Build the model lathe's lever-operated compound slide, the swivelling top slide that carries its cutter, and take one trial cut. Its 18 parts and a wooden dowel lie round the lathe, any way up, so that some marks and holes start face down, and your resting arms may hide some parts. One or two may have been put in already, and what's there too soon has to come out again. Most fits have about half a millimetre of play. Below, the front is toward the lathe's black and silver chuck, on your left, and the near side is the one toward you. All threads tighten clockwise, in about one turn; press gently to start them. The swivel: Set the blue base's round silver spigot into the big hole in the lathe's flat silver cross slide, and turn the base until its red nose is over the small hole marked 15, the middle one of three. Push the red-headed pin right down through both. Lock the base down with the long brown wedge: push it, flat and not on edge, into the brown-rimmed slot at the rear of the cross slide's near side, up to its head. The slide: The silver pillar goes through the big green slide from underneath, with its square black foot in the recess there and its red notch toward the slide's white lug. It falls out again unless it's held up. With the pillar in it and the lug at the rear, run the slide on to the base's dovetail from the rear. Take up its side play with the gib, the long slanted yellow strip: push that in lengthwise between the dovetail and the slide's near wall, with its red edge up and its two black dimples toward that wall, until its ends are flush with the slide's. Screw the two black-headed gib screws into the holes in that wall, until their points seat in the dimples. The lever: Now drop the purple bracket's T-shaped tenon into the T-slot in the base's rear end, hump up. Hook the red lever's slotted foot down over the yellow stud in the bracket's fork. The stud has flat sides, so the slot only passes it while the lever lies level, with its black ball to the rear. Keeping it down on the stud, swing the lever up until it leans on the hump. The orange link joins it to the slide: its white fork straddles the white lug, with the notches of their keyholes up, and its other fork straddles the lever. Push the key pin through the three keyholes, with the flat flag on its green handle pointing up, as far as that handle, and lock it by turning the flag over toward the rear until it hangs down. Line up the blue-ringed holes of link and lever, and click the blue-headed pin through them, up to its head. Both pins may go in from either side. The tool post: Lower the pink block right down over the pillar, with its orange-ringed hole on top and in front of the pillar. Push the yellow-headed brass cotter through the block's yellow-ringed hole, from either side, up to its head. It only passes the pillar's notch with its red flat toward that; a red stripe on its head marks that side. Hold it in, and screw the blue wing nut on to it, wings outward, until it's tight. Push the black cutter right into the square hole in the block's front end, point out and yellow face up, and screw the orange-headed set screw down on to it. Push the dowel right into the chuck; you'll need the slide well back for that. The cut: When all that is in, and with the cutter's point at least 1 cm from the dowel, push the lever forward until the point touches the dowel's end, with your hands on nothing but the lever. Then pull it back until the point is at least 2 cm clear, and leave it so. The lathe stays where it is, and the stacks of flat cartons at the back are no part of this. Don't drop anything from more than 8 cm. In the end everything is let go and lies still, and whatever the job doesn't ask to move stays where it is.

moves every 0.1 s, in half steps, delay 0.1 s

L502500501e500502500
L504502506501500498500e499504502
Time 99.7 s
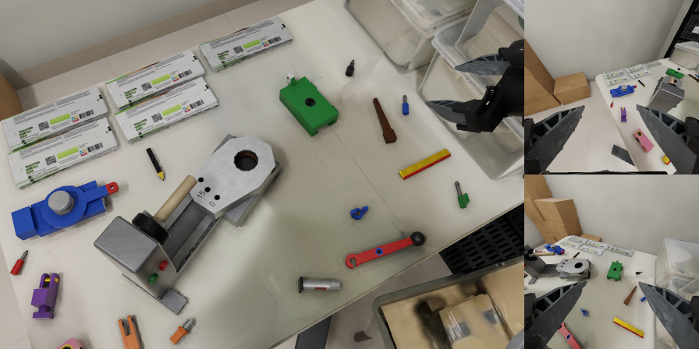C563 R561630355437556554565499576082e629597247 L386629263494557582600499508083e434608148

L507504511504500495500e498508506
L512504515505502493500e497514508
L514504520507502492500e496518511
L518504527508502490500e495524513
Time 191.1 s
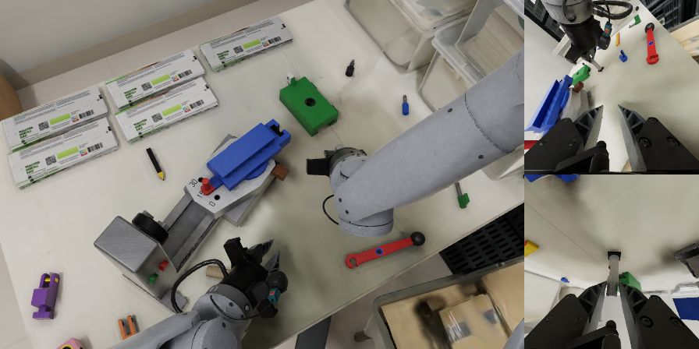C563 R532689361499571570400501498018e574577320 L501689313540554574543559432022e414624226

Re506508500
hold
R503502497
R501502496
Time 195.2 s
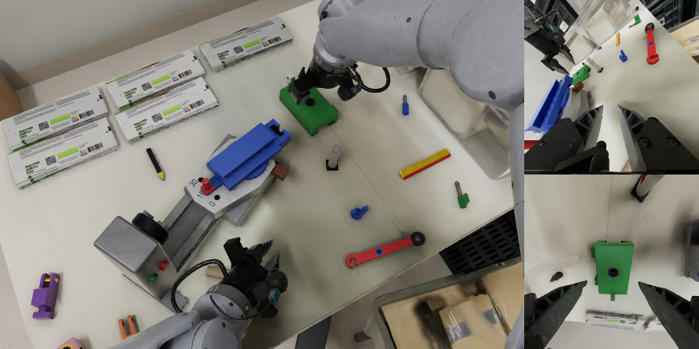C563 R521686393486597521418500443081e558580322 L501689313540554574543559432022e414624226

R497496501
R497496503
R495496502
R497496503
R497496503
R497496503
R497496503
R497496503
R497496501
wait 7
R497518501
R497536503
R498532499
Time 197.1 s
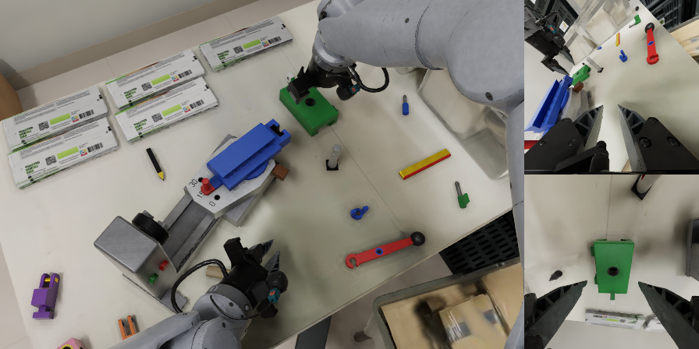C563 R521687394485597521418500443081e558581322 L501689313540554574543559432022e414624226

R498528499
R497526503
R497528501
R497522501
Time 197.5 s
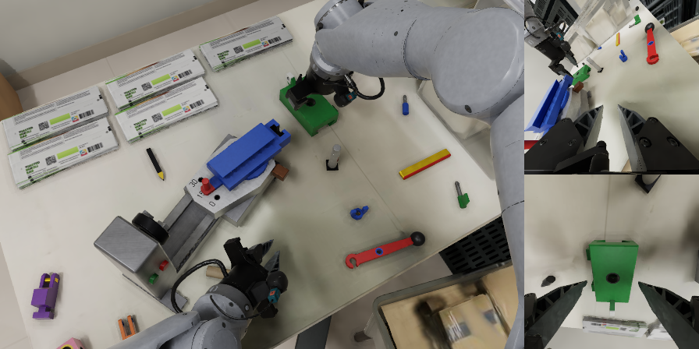C563 R521692394485597521418500443081e556585322 L501689313540554574543559432022e414624226

R497518501
R497516501
R500510500
R498510499
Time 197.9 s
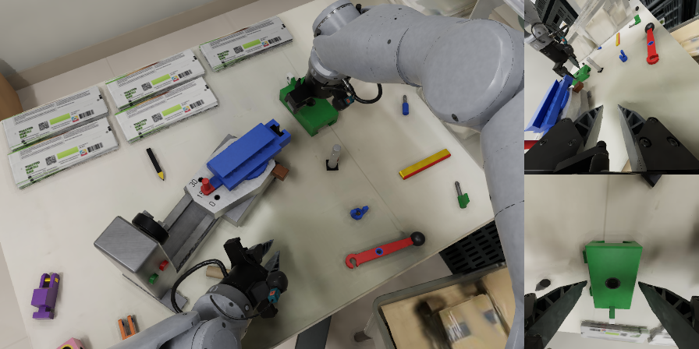C563 R520695395486597521418500443081e554588322 L501689313540554574543559432022e414624226

R497510501
R497514501
R499512502
R500508500501500498460
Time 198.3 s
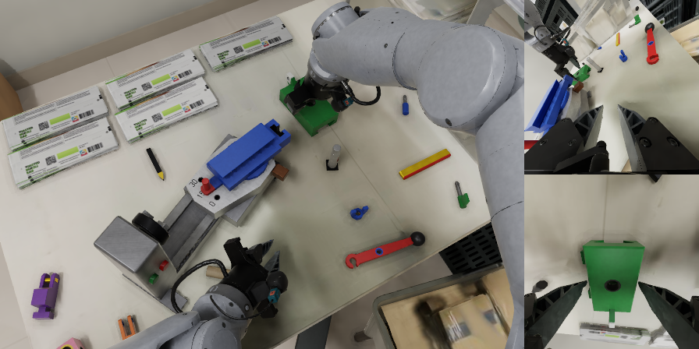C563 R520697395485597521418500443081e553590322 L501689313540554574543559432022e414624226

R500504500501500498460
R498502499500500500460
R499502497500500500460
R499502497500500500460
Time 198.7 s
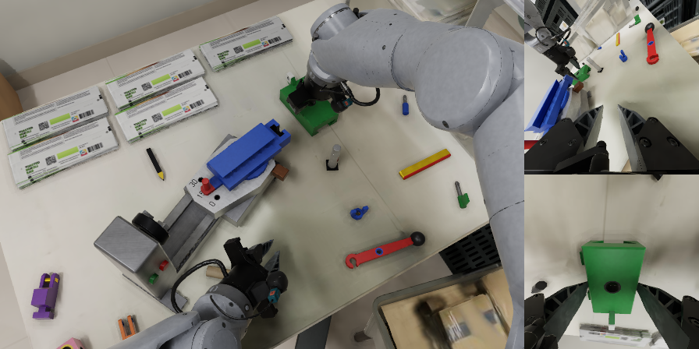C563 R520697395486597521418501443068e553590322 L501689313540554574543559432022e414624226

hold
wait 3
R500482500
R500460500
R502446505500512500490
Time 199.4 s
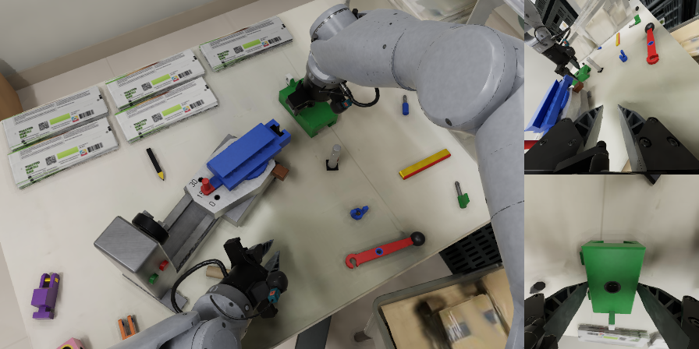C563 R519696394486597520418500442068e554589322 L501689313540554574543559432022e414624226

R504444508502524501490
R501454503502532501490
R500460500502534501490
R501464498500534500490
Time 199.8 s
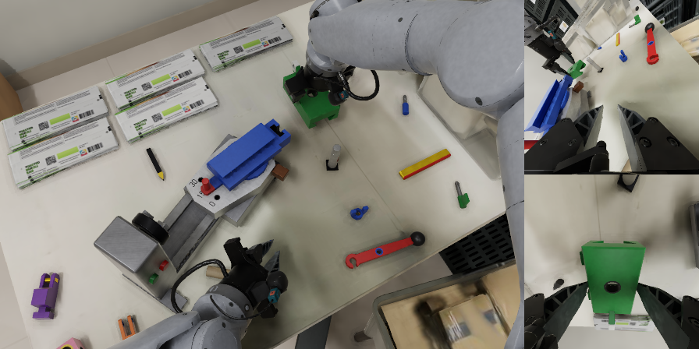C563 R520687394491597523409501459068e556582322 L501689313540554574543559432022e414624226

R501466498502536501490
R501466498502536501490
R502466494500536500490
R505466493502536501490
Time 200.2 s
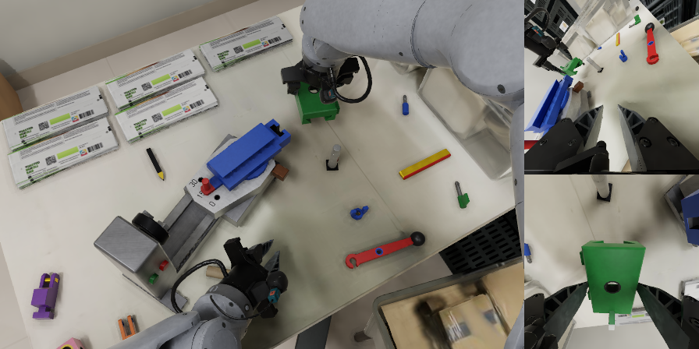C563 R521682392498597524401501485068e558578322 L501689313540554574543559432022e414624226

R504470489502536501490
R505474485502536501490
R506476483502534501490
R507480479502534501490
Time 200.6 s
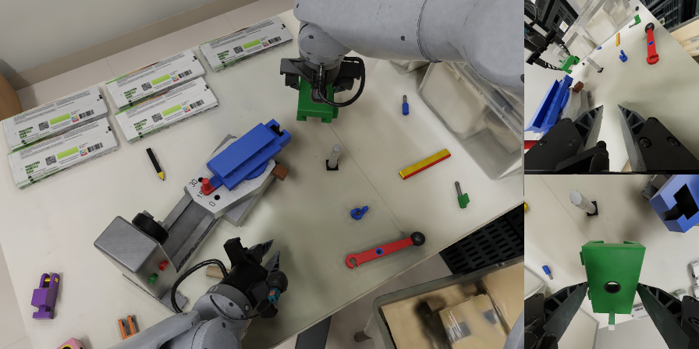C563 R522677389504597525401501513068e560574321 L501689313540554574543559432022e414624226

R509484480502536501490
R508488477499536502490
R508488477499536502490
R510490478502536501490
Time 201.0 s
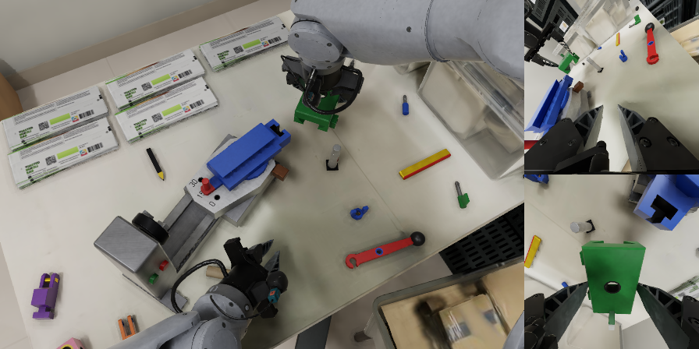C563 R524675383511597523408501539068e561572320 L501689313540554574543559432022e414624226

R510492478502536501490
R508494477500536500490
R508494477500536500490
R508496477502534501490
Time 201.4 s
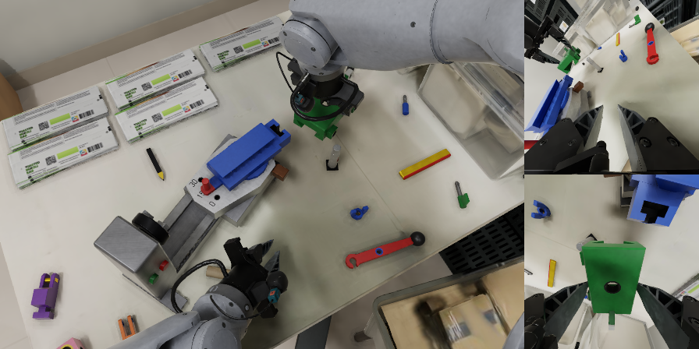C563 R527675378517597519422501563068e563571320 L501689313540554574543559432022e414624226

R510496478502534501490
R510496476500536500490
R508494477500536500490
R508496477500536500490
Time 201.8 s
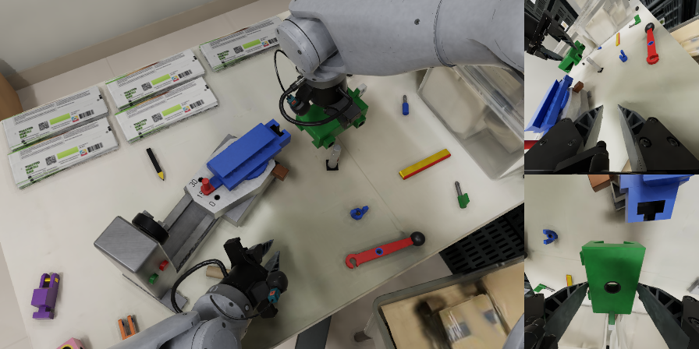C563 R529675372522597514442501581068e564571320 L501689313540554574543559432022e414624226

R508498477502536501490
R510498476502536501490
R510498476499536502490
R510498478499534502490
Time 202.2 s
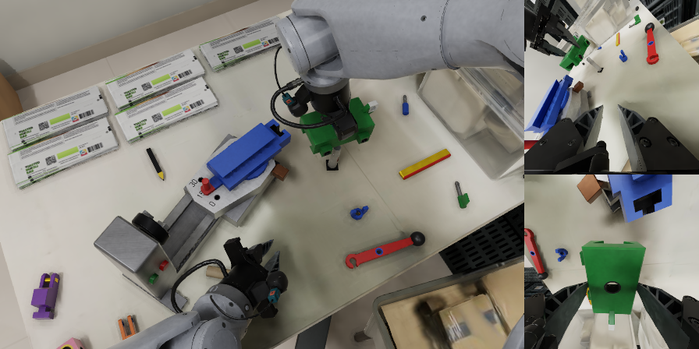C563 R531674367525597508466501594068e566571320 L501689313540554574543559432022e414624226

R508500482500530500490
R505500487500522500490
R503504492502514501490
R504508495502510501490
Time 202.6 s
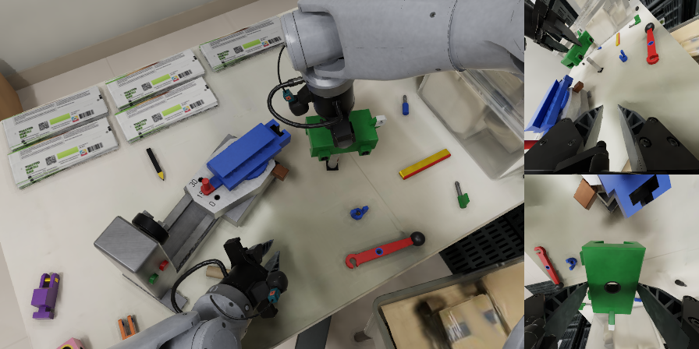C563 R532674363526597503485501599068e568572320 L501689313540554574543559432022e414624226

R504510495500510500490e494496500
R503510497500510500490e492494499
R506506502503508499490
R504504501502510501490
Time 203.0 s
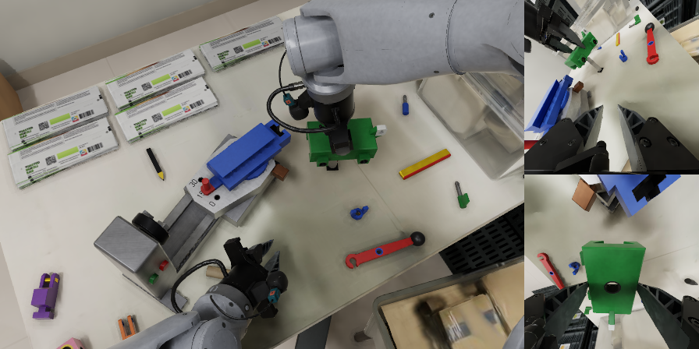C563 R532676361525597501492501600068e568572320 L501689313540554574543559432022e414624226

R504506499502506501490
R501504503
Re490492499
Re490490499
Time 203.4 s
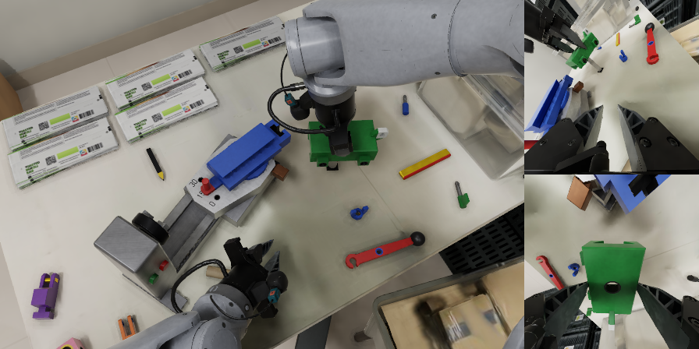C563 R532677360525597500496501600068e568573320 L501689313540554574543559432022e414624226

R504496508
R502496507
R502498507
R502498507
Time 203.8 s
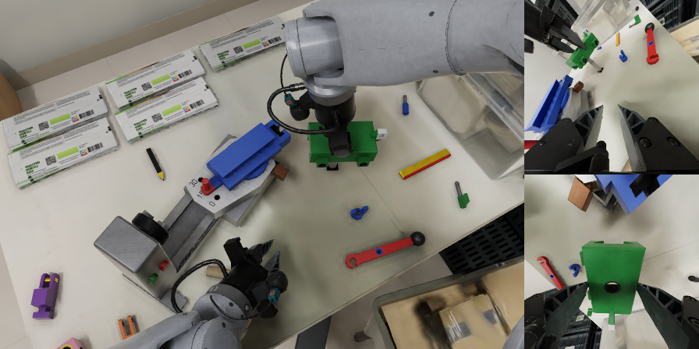C563 R532677360525597500496501600068e567572320 L501689313540554574543559432022e414624226

R502498505
R501498504
R502498505
R502498507
R502498507
R502498505
R502498505
R502498505
R502502507
R502508507
R502518505
R503524503
R501524504e482504502
R499520504e478500503
